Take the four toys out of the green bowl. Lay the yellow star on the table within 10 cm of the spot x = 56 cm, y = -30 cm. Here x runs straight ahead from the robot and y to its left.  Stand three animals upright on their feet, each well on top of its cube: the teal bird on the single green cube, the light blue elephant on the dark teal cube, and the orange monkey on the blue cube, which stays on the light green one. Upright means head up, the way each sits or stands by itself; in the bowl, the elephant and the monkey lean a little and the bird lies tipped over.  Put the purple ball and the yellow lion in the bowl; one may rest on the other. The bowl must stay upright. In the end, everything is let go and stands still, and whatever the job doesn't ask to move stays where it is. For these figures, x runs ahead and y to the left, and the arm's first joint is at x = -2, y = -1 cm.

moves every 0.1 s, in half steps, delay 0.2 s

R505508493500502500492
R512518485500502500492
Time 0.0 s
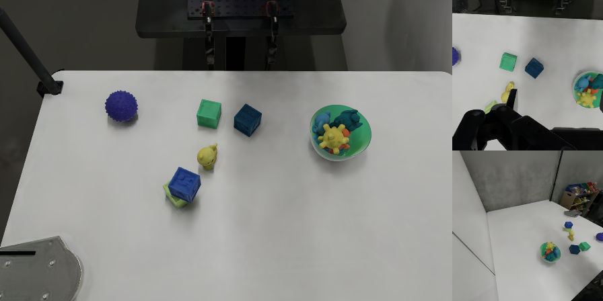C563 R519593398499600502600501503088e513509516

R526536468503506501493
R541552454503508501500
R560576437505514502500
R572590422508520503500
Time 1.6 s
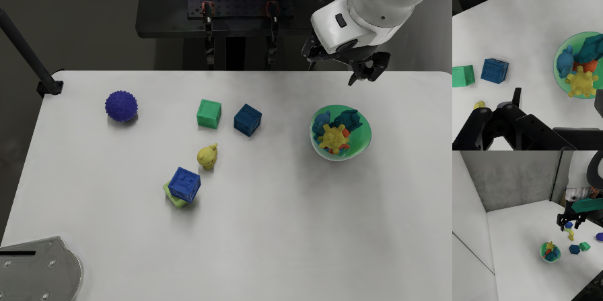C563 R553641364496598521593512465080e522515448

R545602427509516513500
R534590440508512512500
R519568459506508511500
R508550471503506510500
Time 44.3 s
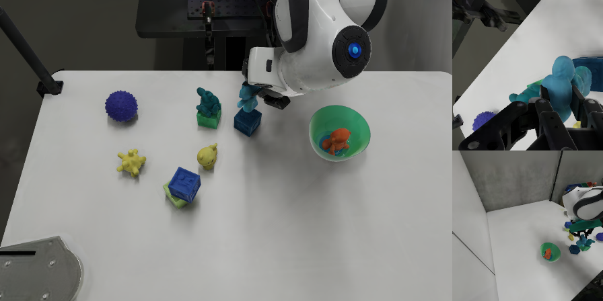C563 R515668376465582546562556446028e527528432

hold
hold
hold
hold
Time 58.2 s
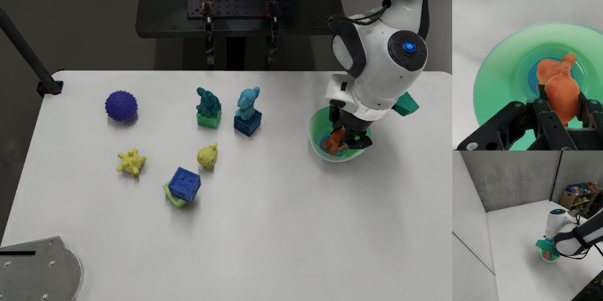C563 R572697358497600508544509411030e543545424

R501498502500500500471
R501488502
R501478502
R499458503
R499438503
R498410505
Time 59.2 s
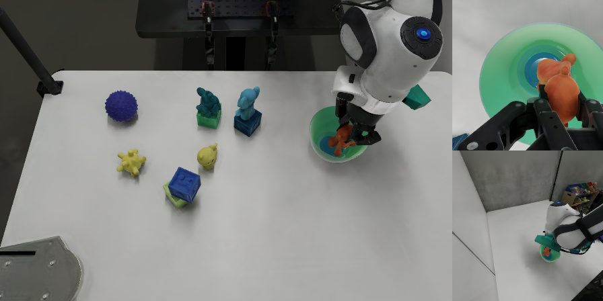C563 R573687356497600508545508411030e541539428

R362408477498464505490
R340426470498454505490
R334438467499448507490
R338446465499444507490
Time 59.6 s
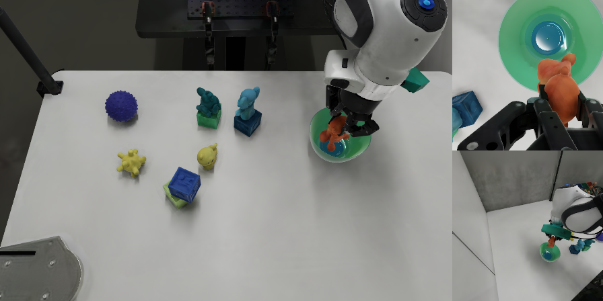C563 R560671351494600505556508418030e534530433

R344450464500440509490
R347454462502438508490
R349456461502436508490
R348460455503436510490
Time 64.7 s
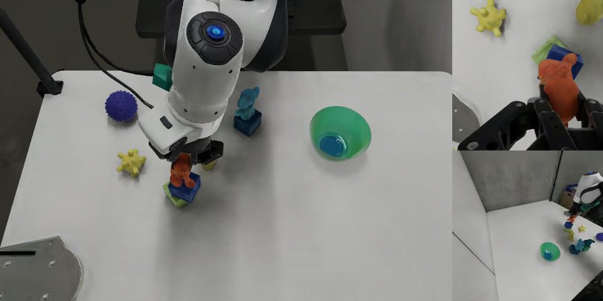C563 R478664325477597496597523494029e507536425

R493526490494500505490
R494524492494500505490
R493524490494500505490
R493524490494500505490
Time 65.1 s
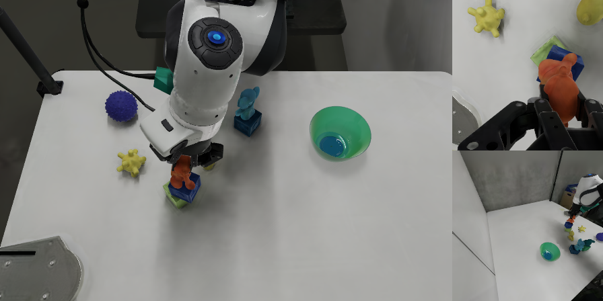C563 R477667325477597496597523494029e507537424

R494524489494502505490
R494524489494502505490
R494524489494502505490
R493524490492500506490
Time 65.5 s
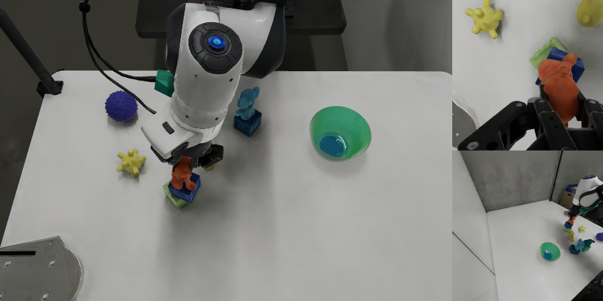C563 R478669325477597496597523494029e507538423

R493522490492500506490
R494522492493500504490
R495518494493502504490
R495516494493502504490
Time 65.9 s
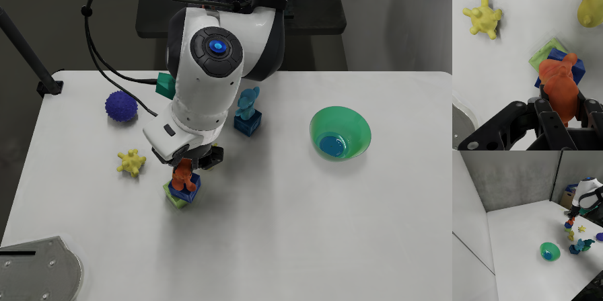C563 R477671325476597496597523494029e508539422

R496514493493502504490
R496514493493502504490
R497514495493502504490
R497514495494500505490
R496514497
R500500500500500500490
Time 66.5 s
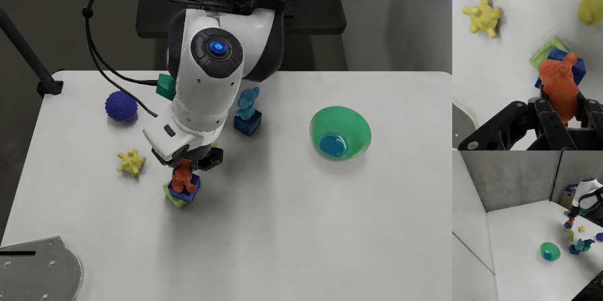C563 R477671324476597495597524494028e508539422

R500500500500500500490
hold
hold
R500500500500500500534
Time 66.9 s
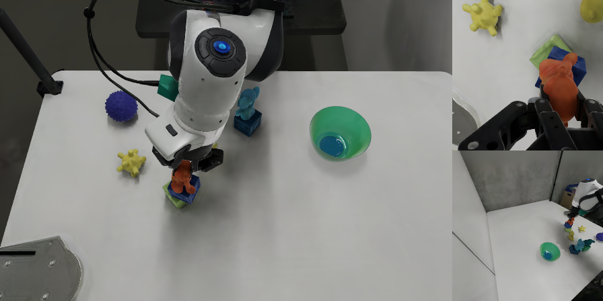C563 R477672324475596494597525493028e508539422

R500498500500500500534
R500498500500500500534
R500498500500500500525
R500498500500500500517
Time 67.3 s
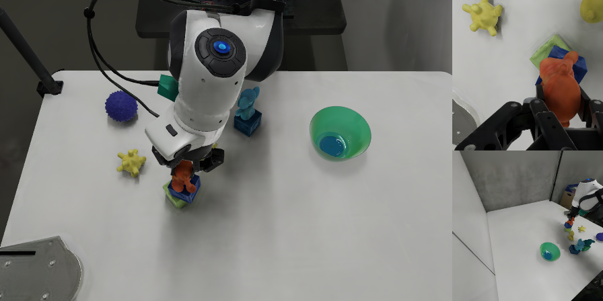C563 R477672324475597494597525493041e508539422

R500498500500500500508
R503486501
R505474502
R513448503
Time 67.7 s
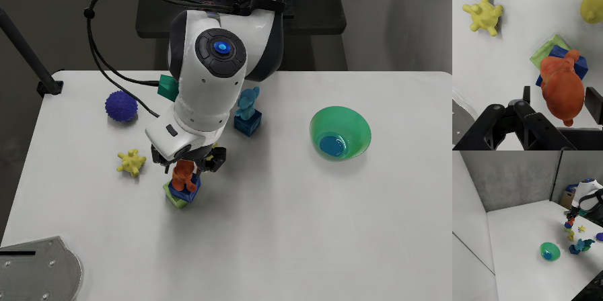C563 R477672324474596494597525494062e508539422

R519422506502502499500
R546432528510518506500
R571450554517534511500
R586498570522550520500
R586536575525558526500
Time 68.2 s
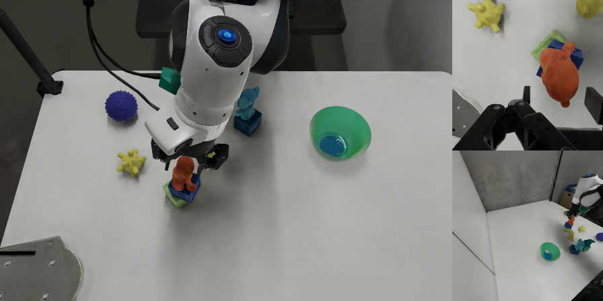C563 R480665324473596495596526489062e509536424

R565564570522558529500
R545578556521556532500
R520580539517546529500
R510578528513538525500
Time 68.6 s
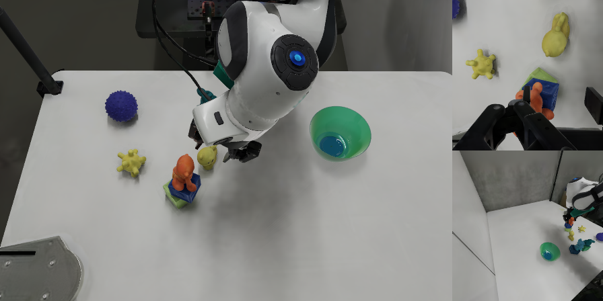C563 R493669335465592514587538468062e519538423

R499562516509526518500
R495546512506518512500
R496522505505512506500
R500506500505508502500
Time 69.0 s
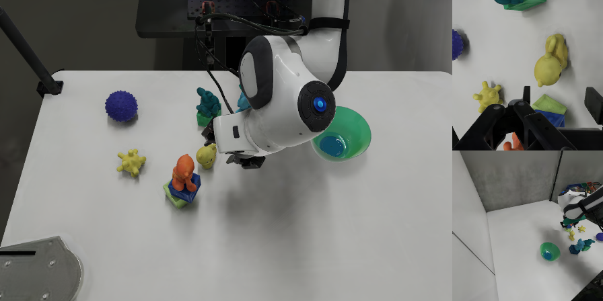C563 R495681341457587525575550456062e525547418

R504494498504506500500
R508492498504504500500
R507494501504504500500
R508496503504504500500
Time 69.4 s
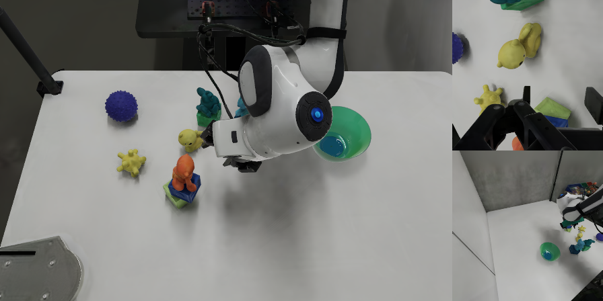C563 R494684341456586526573551454062e526550416

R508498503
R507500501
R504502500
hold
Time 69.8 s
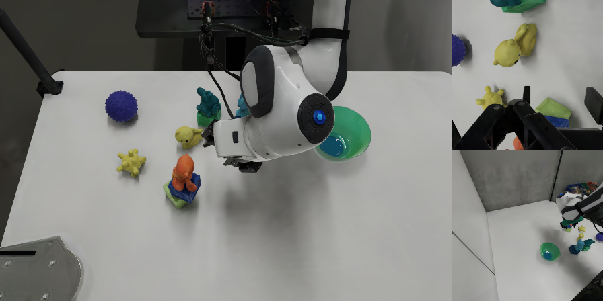C563 R495683341456585528571552453062e526550416

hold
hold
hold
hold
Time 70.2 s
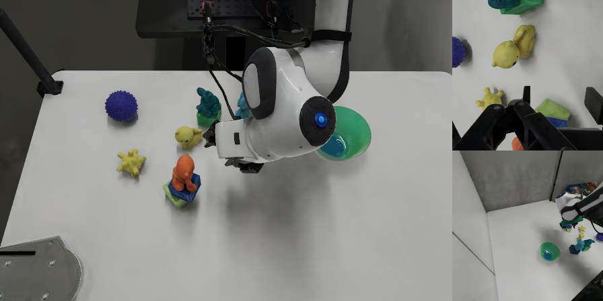C563 R495683341456585529571552453062e527551416

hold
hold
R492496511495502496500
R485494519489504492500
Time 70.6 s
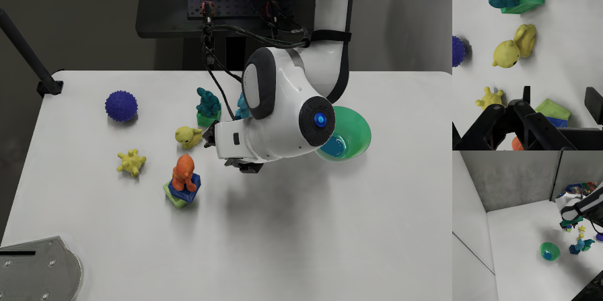C563 R495683341456585529571552454062e527551416

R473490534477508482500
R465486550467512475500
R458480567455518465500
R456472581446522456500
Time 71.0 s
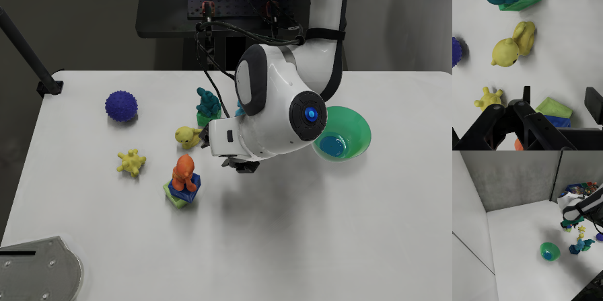C563 R492684341459588525572548450062e525548417

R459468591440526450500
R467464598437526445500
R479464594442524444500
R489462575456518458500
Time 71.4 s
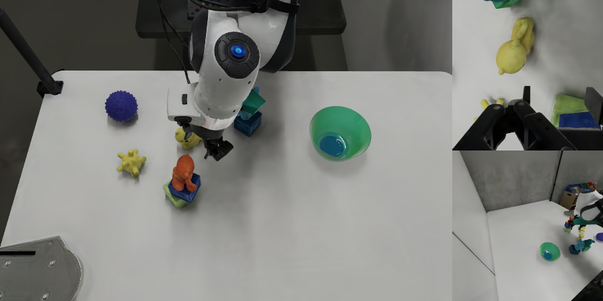C563 R483684347479598504572518433062e513537424

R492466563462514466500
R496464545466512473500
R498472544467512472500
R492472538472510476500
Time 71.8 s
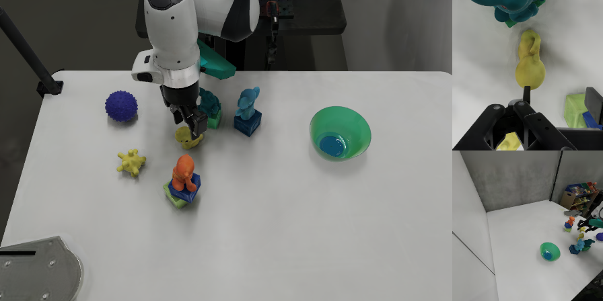C563 R478683357502599484564486424062e492530434

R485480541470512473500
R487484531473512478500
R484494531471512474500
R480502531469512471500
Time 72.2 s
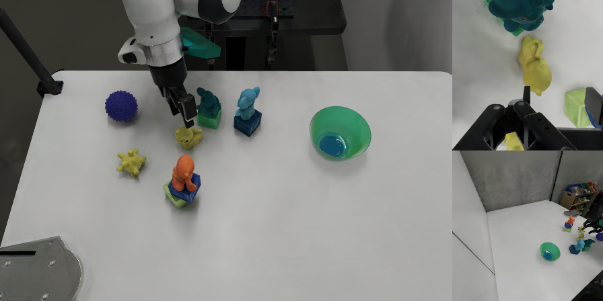C563 R475681362514595471556468423062e473531445

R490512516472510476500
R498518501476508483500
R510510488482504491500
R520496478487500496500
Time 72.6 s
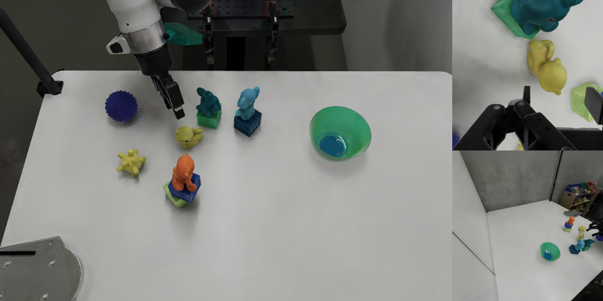C563 R470683369525589461546454424062e455538458

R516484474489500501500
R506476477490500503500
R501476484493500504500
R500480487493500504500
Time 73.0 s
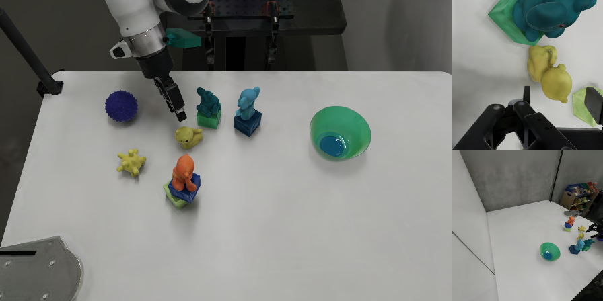C563 R472686369528586458542449425062e449545461

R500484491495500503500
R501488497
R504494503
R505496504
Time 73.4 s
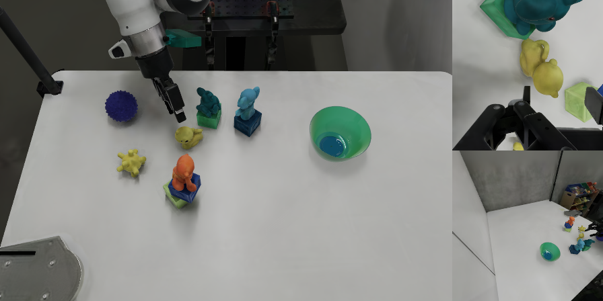C563 R471684366527585455544448427062e449545462

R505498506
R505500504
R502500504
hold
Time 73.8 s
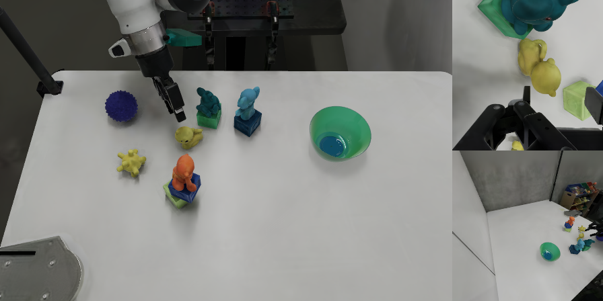C563 R472684366527585455544447427062e449544462

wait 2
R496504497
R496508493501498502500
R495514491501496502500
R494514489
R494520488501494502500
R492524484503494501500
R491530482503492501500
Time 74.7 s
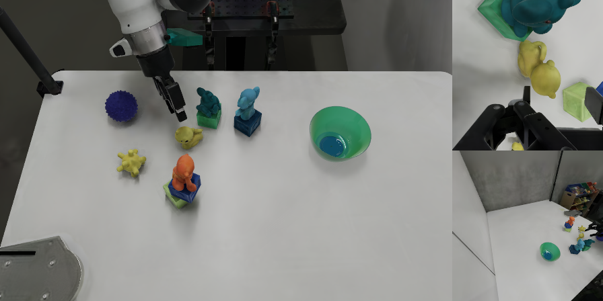C563 R472684366527585455544447427062e449545462

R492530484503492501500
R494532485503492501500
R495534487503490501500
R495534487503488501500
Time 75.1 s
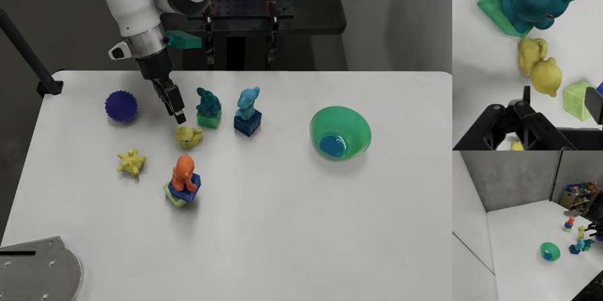C563 R472685365527585455545447428062e448545461

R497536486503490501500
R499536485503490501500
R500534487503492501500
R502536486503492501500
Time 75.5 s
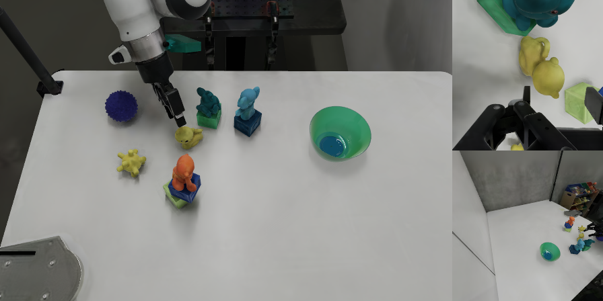C563 R471687364528585455545447428062e448547460

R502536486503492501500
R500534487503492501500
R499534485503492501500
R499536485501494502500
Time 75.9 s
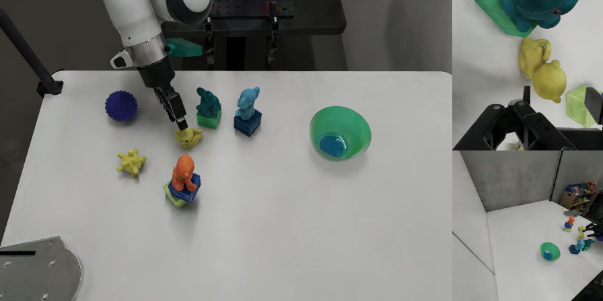C563 R472689363528585456546448428062e448549458

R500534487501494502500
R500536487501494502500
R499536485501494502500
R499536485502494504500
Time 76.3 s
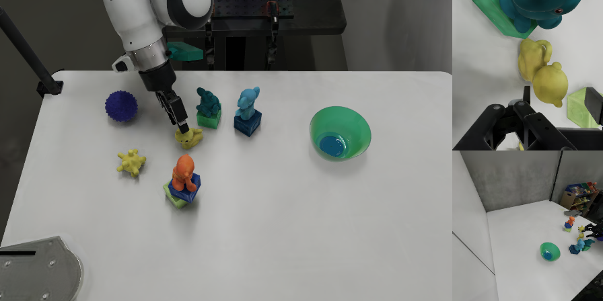C563 R473691362529585456545447428062e447551457

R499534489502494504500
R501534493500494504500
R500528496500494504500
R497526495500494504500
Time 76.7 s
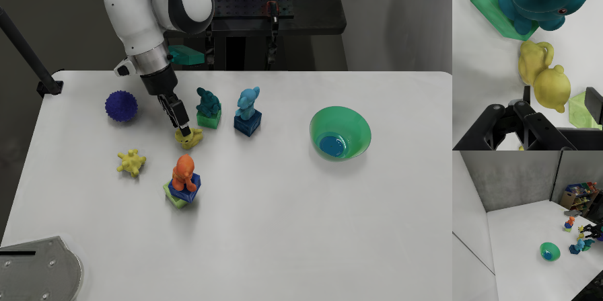C563 R474693361529585457546448428062e447553455

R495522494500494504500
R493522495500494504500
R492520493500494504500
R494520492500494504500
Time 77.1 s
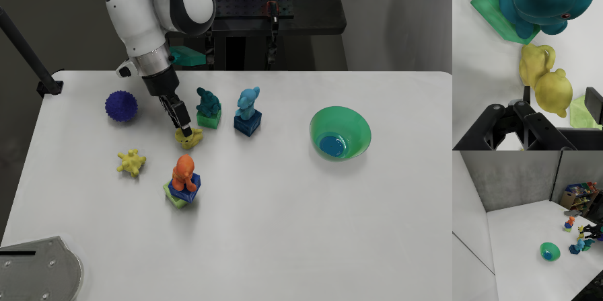C563 R475694362529585457546448428062e447553455

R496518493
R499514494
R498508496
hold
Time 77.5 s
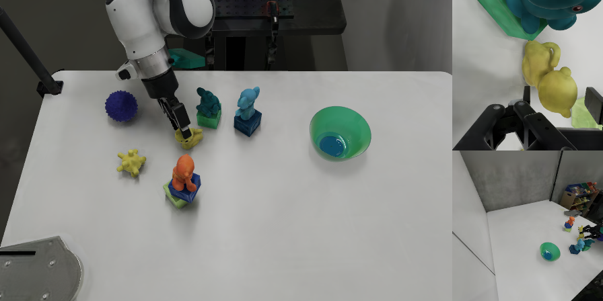C563 R474695361529586457548449429062e447554453

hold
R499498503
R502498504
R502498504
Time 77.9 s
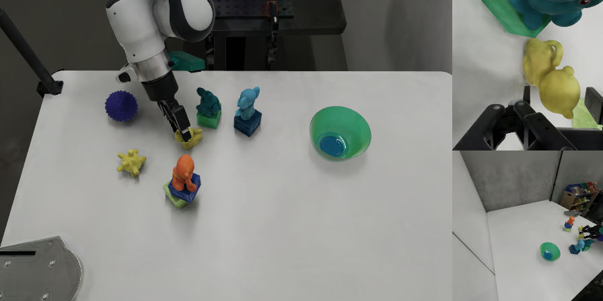C563 R473697360529586457549449430062e447555452

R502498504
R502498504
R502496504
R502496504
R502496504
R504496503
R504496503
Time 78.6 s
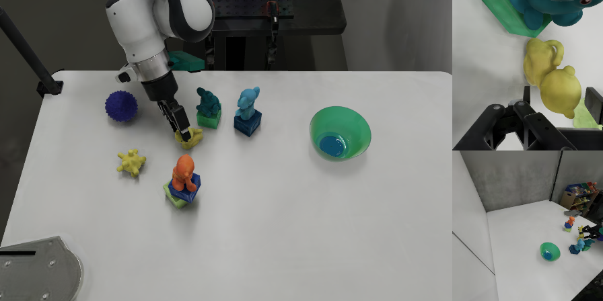C563 R473697360529586458549449429062e447555452

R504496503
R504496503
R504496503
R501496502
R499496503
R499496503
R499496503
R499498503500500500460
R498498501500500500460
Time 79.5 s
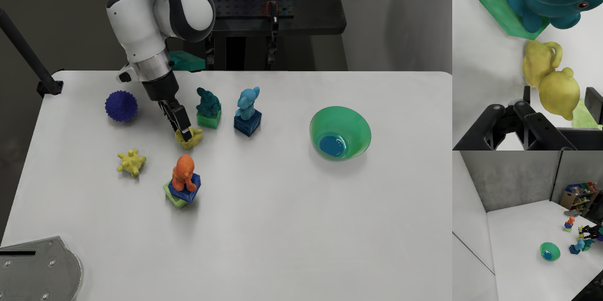C563 R474697361529586458549449429062e447555452

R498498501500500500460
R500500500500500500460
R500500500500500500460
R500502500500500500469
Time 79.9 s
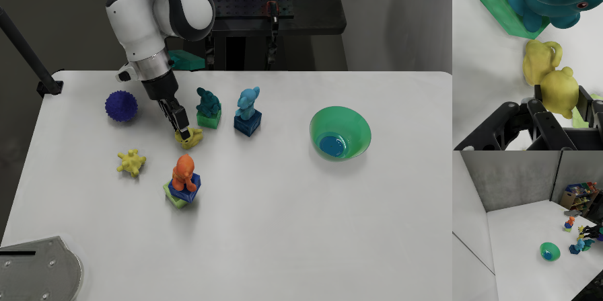C563 R474696361529586457549449429036e447555453

R500502500500500500469
R500502500500500500469
R500492500
R500480500
R500458500
R500440500
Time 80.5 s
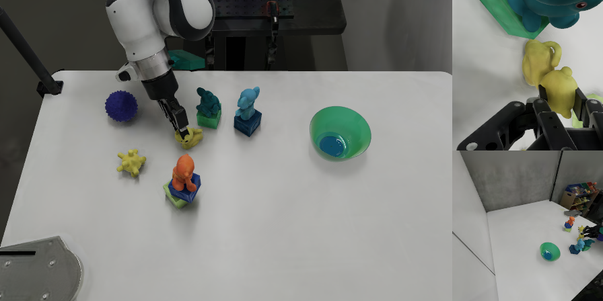C563 R474696361529586457549449429031e448554453

R503414501504496503490
R505398502505494506490
R514376497508492512490
R524360494510490515490
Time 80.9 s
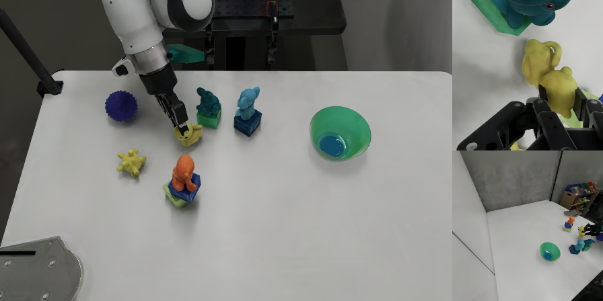C563 R474690360529585457549448430031e449550455

R549352486512486519490
R569348480515484524490
R594366474516482527490
R614382468517480529490
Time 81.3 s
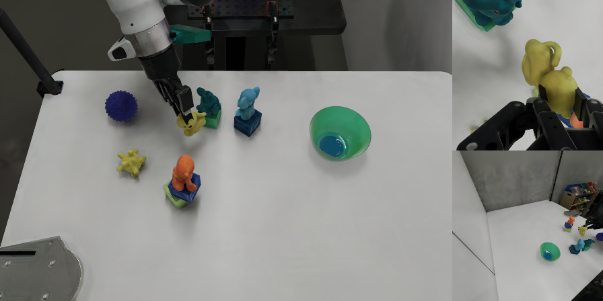C563 R478672357529587460557451434031e459534458

R635408464516478530490
R644426461516476530490
R647454462516476530490
R645472459515474528490
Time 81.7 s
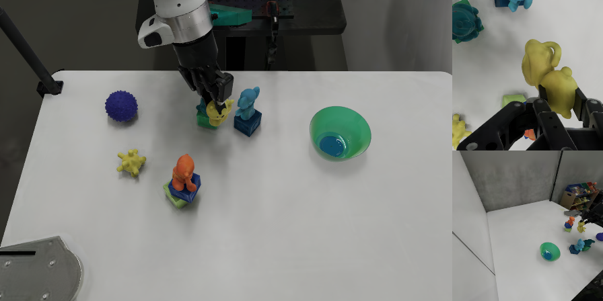C563 R499655353523593473572465440031e483518455

R645494463514474527490
R646510465515474524490
R647530471514474522490
R651544474515474519490
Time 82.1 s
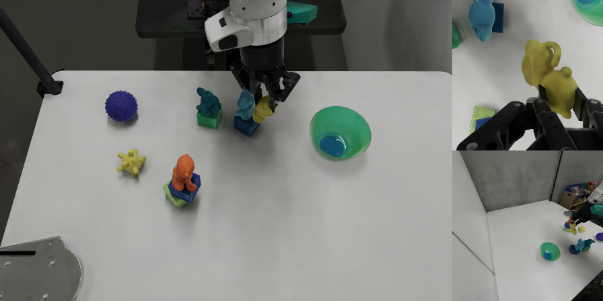C563 R524651351513598484585481451031e500515451

R652562480513476516490
R651576483515478515490
R638584487513482511490
R627588488510484511490
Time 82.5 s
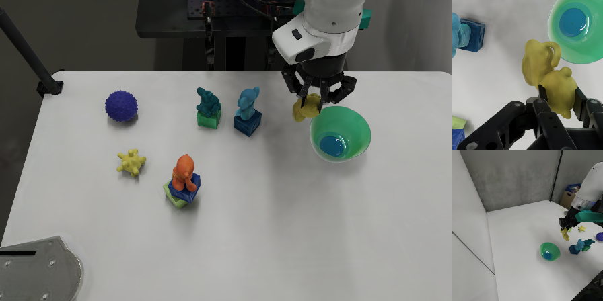C563 R548655353505600494593493464031e508518444

R602586488506490508490
R583584486504492507490
R553574481501496506490
R535566477
